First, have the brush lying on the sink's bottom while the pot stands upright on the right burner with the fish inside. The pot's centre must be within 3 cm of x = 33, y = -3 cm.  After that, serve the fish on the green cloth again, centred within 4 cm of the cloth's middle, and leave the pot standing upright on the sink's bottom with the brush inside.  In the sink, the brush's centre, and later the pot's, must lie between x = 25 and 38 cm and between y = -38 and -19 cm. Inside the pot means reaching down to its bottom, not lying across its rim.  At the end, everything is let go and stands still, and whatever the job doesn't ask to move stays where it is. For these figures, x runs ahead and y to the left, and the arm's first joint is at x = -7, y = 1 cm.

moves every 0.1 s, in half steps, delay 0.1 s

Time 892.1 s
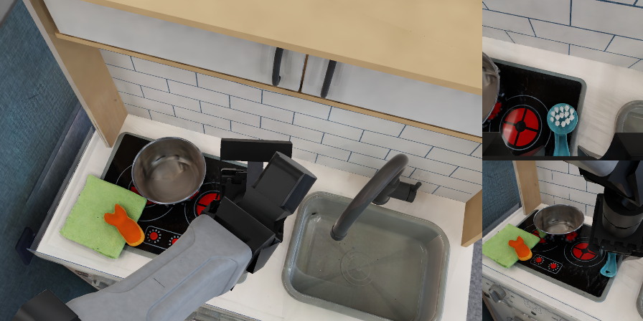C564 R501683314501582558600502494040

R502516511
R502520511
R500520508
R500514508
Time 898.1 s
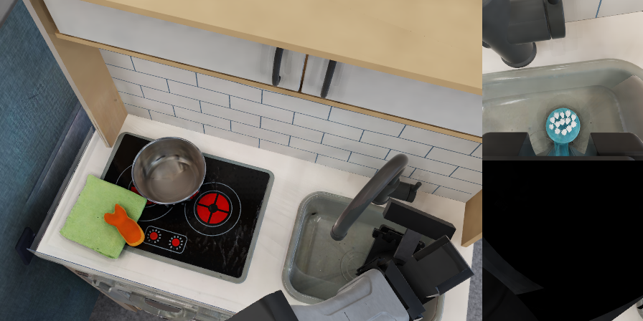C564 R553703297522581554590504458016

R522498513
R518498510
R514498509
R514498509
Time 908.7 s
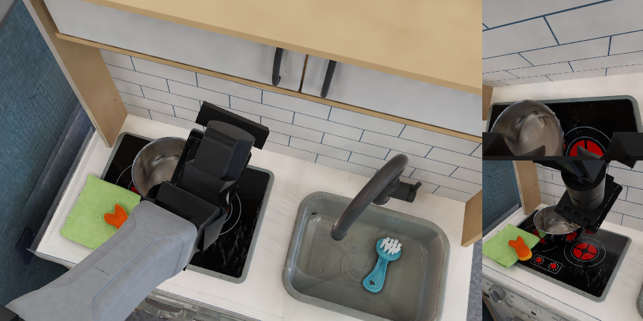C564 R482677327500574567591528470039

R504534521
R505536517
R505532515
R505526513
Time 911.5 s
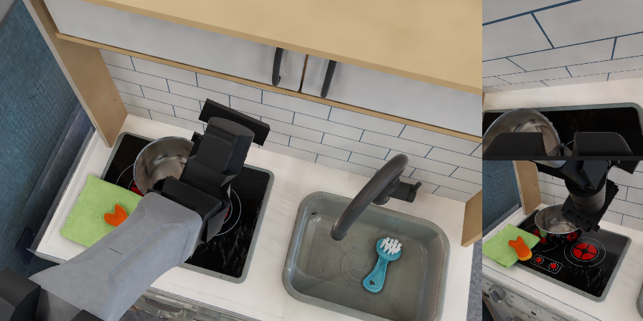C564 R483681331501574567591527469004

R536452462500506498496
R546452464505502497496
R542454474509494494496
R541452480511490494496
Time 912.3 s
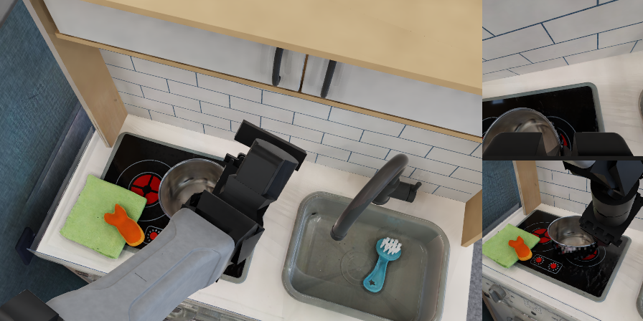C564 R494680319503579561589526462004

R516452503515486495496
R518452504517488495496
R520452504517488495496
R517454506517490495496
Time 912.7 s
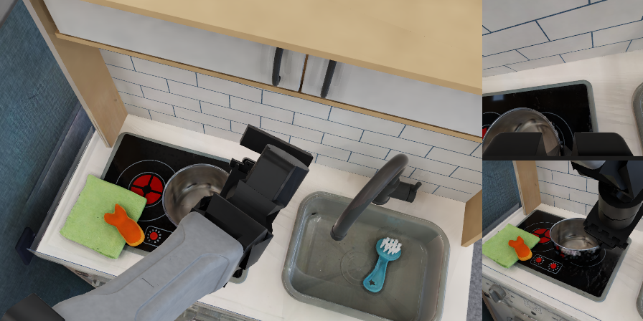C564 R496680317501579561590527464004

R512454511515490495496
R507454514515490495496
R505454515515490495496
R505456515515492495496
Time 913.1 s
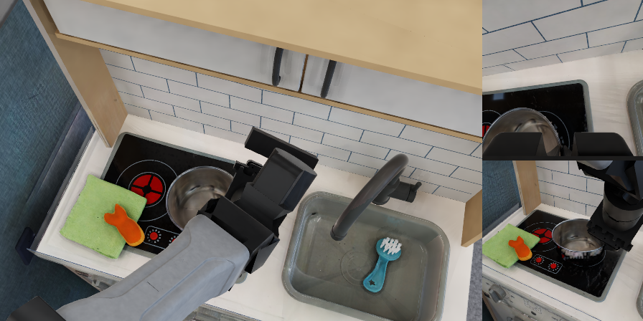C564 R497679316500579561590527465004

R505458513515492495496
R506460511515494495496
R508466510513496495496
R506476509509498496496
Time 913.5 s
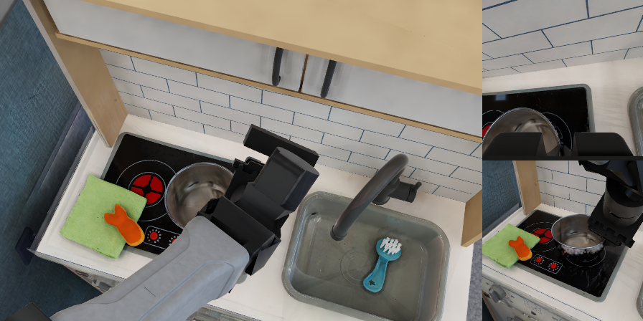C564 R497676317499576565591527469004

R505492507
R503500505
R502504502
R502504502
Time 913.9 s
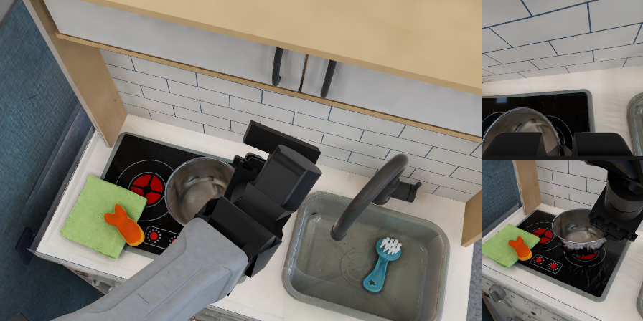C564 R497674318499574567592527471004

R502504502
R502504502
R502504500
R500504500
R498506498
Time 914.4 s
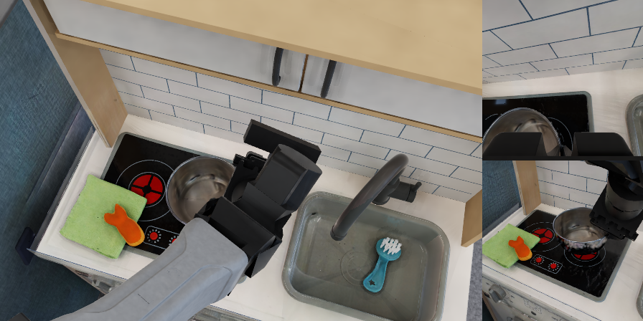C564 R498673318500574567592527471004

R498506498
R499506496
R499506496
R501518494
R501528494
R504536493
R500542490495500503496
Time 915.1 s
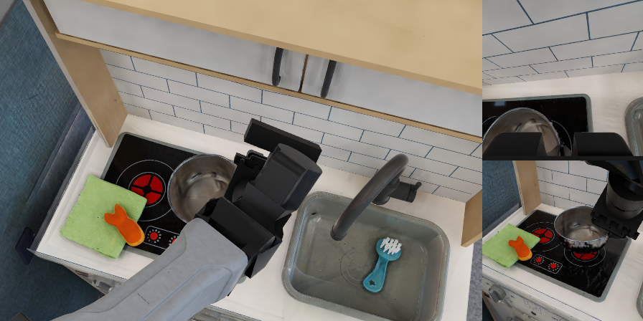C564 R498673319501573569592526471004

R500546488493500505496
R500548488493500505496
R498552487493500505496
R497552485493500505496
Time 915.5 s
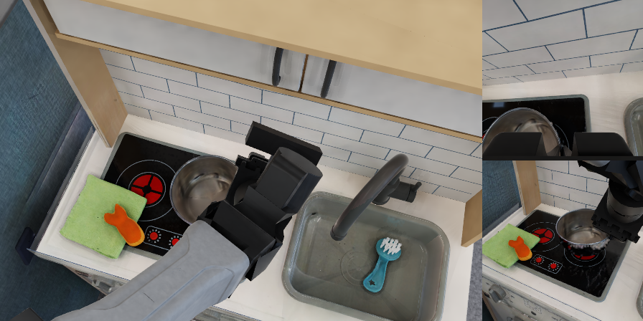C564 R499675319501572569592526471004

R497548487493500505496
R496540489493500505496
R498536489493500505496
R496534489493500505496
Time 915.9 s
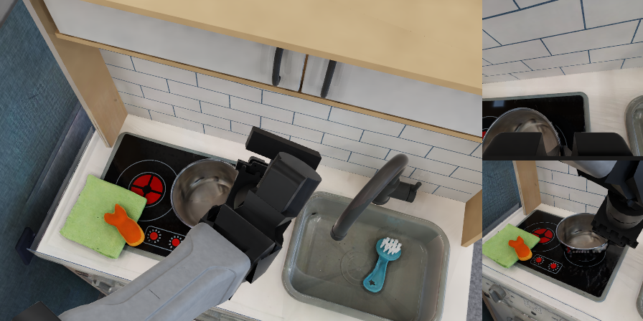C564 R499677319501573569592526471004

R497534487493500505496
R495532487493500505496
R495532487493500505496
R495530487493500505496
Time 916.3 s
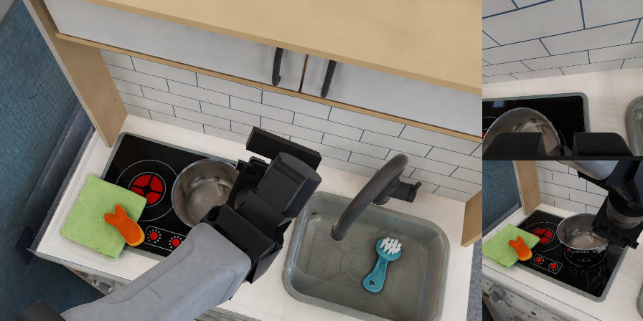C564 R499678319501573569592526471004

R496520491495500503496
R499508496
R498504498
R498504498
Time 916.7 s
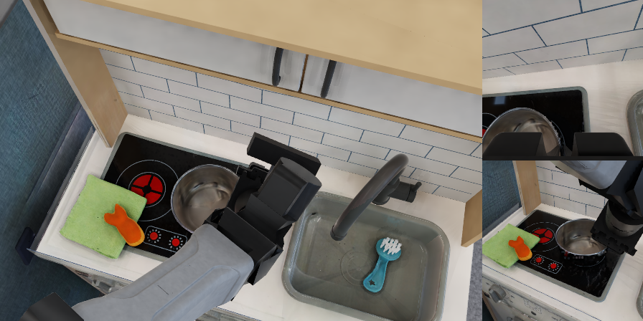C564 R498681318500574567591527470004

R498504498
R498504498
R498504498
R498504498
R498504498
R498504498
R498504498
R498504498
R498504498498500500532
R498504498498500500532
R500502498498500500527
R504494503500500500505
R505488505
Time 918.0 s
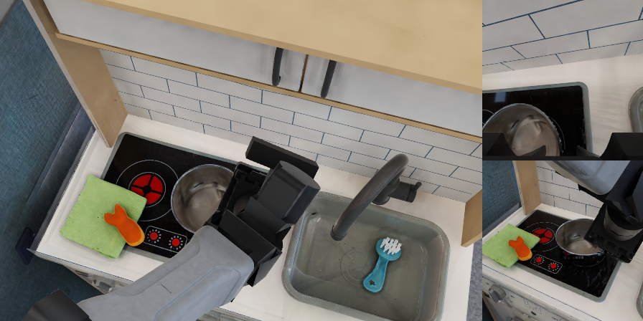C564 R498683317499575566591527470037

R505488505
R505488505
R505488505
R505488505
R505488505
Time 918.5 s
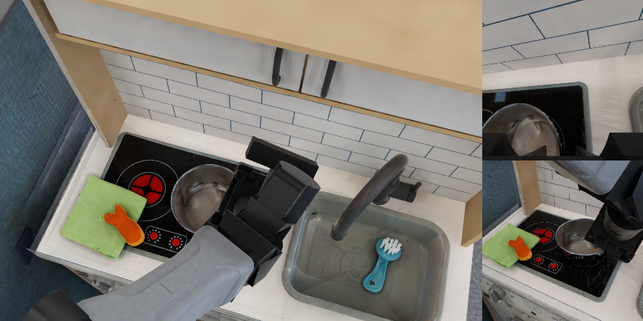C564 R498683317499575566591527470035

R504490503
R502494502
hold
hold
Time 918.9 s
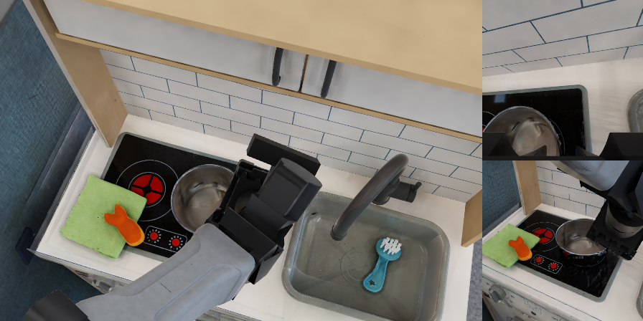C564 R498682318499575566592527470035

hold
hold
R505478497500498498514
R510458492500496498514
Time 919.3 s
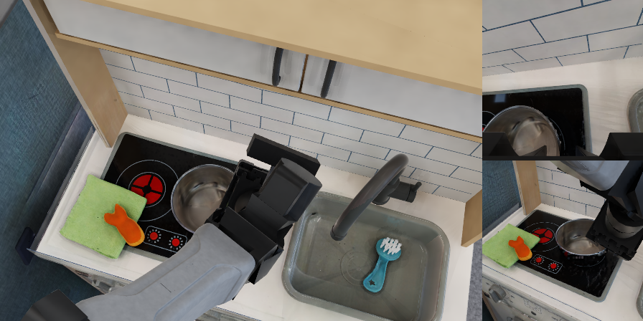C564 R498682317499575566591527470039

R511436486501490496507
R510420482499484494500
R484420478499470494500
R460430477497458493500
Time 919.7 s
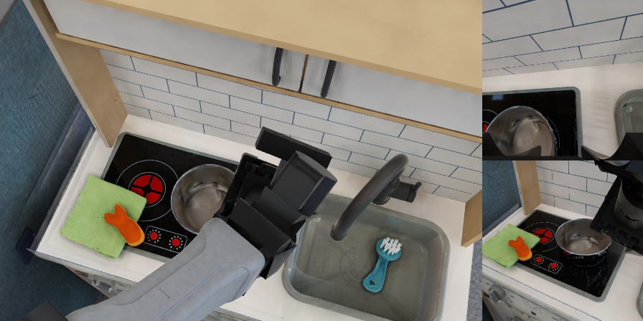C564 R502675316499576565593525472049

R432454474493448494500
R416472471491444494500
R407482475491442494500
R402482480493440493500
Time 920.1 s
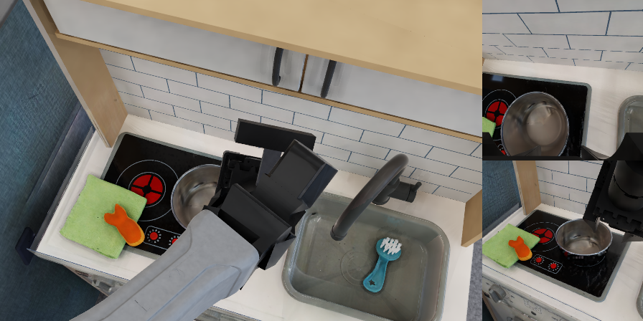C564 R497668312490579560598520490049

R406482483494440491500
R408486481494442489500
R410490482495444487500
R412496480495444487500
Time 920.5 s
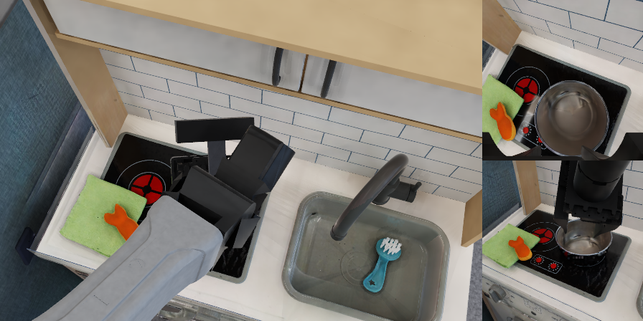C564 R485667311479583552598516513049

R415504477495446485500
R420514471493448484500
R443518470492462488500
R453520470492468488500
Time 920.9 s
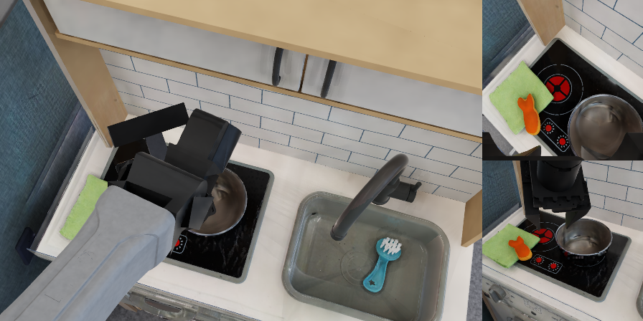C564 R471665311470585544590510542049

R460522474495470487500
R459522473495470487500
R460518476496474489500
R469516479496480491500
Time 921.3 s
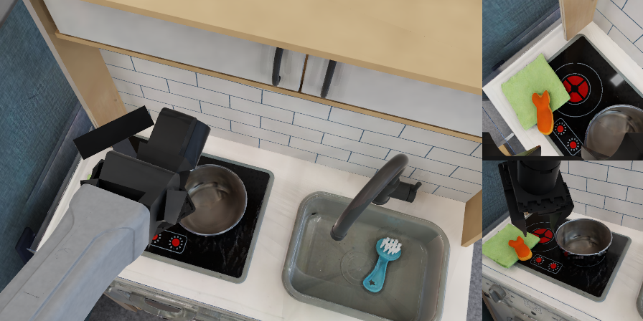C564 R465668309469587538584507554049

R476514479498482491500
R477516481498484491500
R476516479497484493500
R477516481497484493500
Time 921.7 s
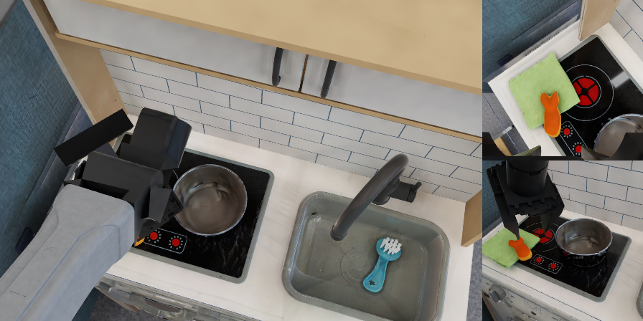C564 R462669308468588534579505561049

R477514483500484492500
R481512484499486494500
R487510485499490494500
R494508489501494496500
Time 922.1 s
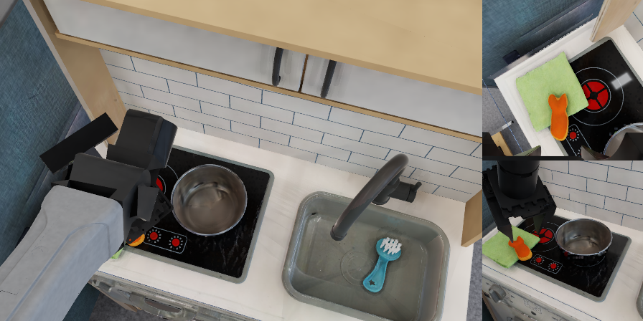C564 R459670307468589532576504565049

R495508487
R495508487
R495508487
R495504493
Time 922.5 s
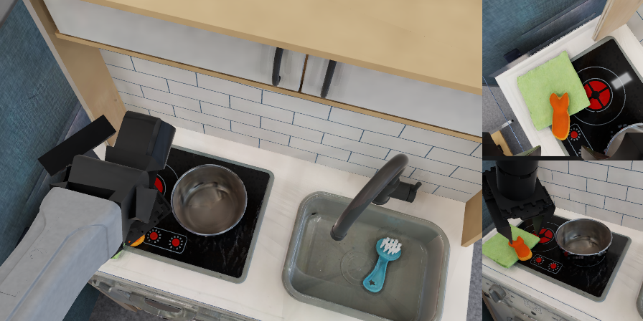C564 R459670307468589531575504566049

hold
R499500504
R501500504
R501500504
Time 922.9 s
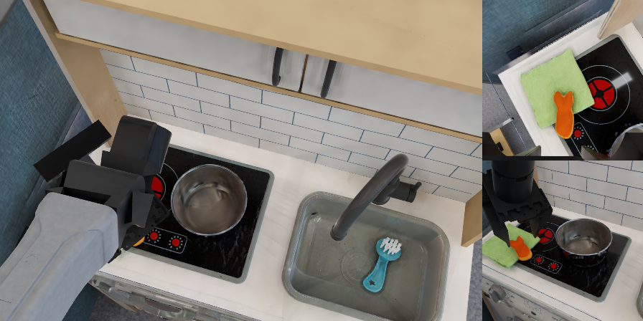C564 R458671305468590530574504567049

R503500507
R501500504
hold
hold
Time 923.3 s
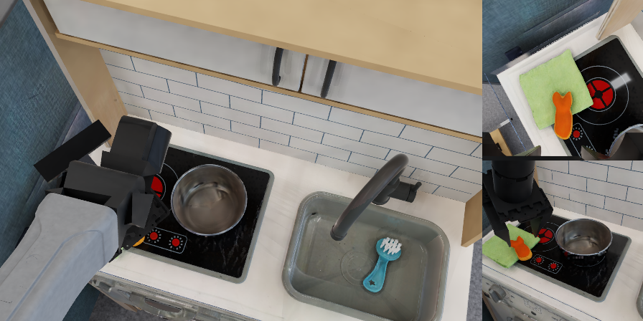C564 R458671306468590531574503567049

hold
hold
R490518510
R481534521
R483534521
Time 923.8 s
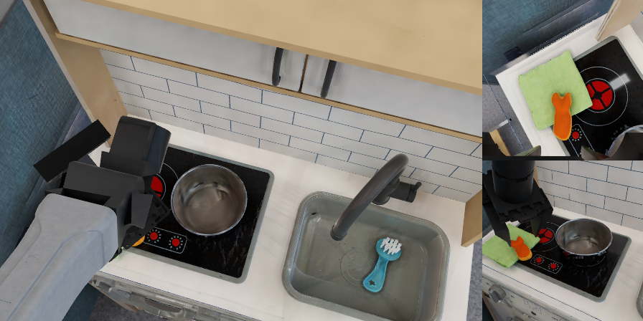C564 R458671306469589532574501568049

R486544520498500502500
R491550516495504503500
R489554512493504503500
R490550510491504502500
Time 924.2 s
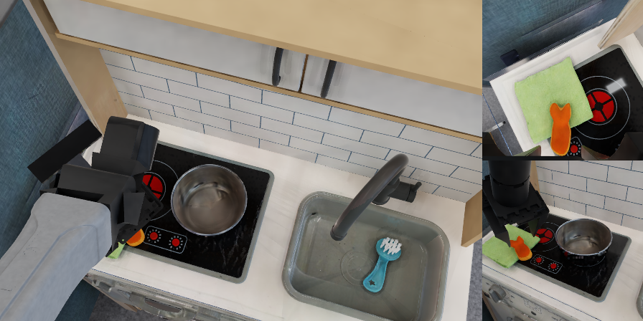C564 R455675309469589533572499570049

R492538509493504503500
R497534505493504503500
R498534502493506503500
R496540497491506502500
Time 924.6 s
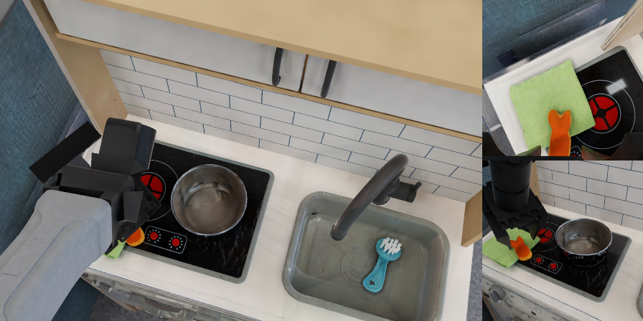C564 R454678311469589534571499570049

R495542495491504504500
R495542497491504504500
R496534497491504504500
R498528498493504503500
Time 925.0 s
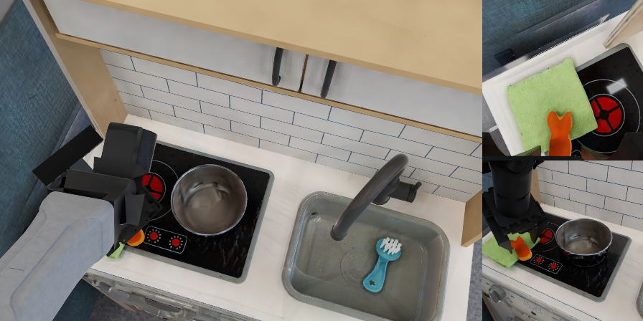C564 R454681311469589533571499570049

R496522497493504503500
R497522495491504502500
R497520495491504504500
R497520495491504504500
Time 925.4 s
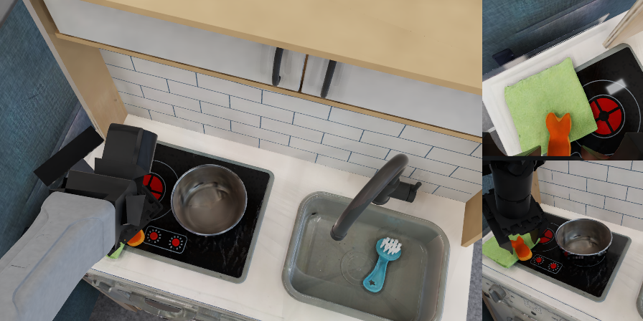C564 R454682312469589534571499570049

R497516495493504503500
R498508498
hold
hold
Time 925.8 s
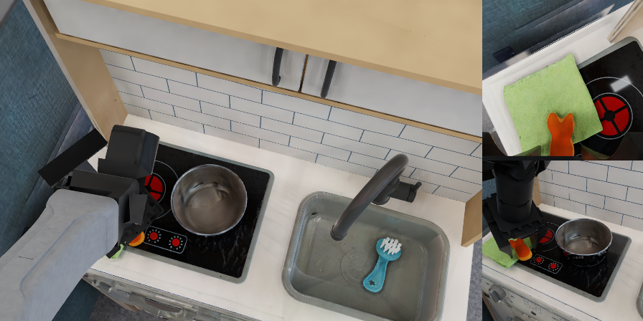C564 R454684311468590531572502569049

hold
R500500500500500500495
R500500500500500500495
R500500500500500500489
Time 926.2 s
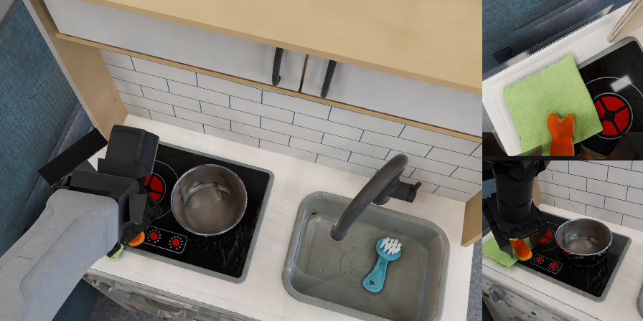C564 R454684311468590531573502569044

R500500500500500500489
R500500500500500500489
R500500500500500500489
R500500500500500500489
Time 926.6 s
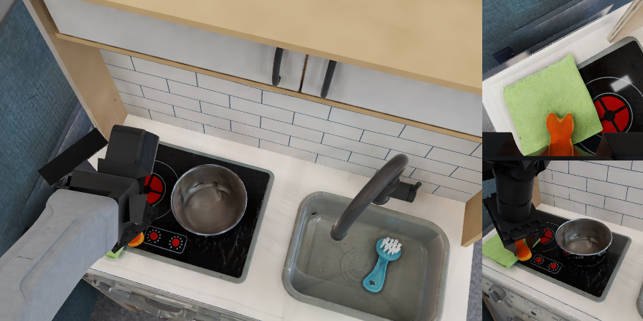C564 R454684311468590531573502569026

R500500500500500500489
R500500500500500500490
R500500500500500500495
R500500500500500500490
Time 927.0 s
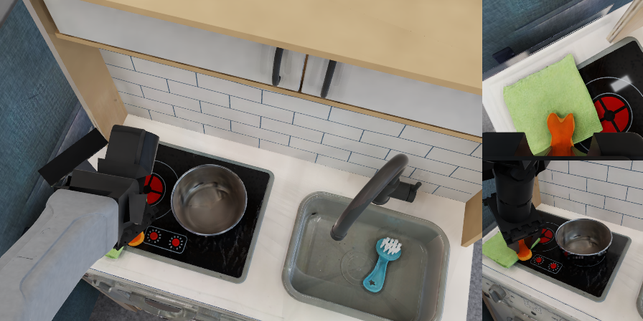C564 R454684311468590531573502569019

R500500500500500500495
R500500500500500500495
R504480501500512500495
R506460501500524500505
